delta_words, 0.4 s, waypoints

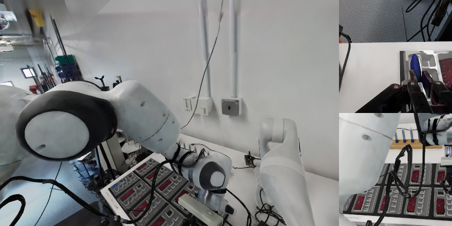R -22 603 260, -48 72 -50, -72 0 69, 14. Camera 644, -5 34 94, 99 16 0

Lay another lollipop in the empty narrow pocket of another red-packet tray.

R left 2 up 1 near 1 tipaway 0 close 14
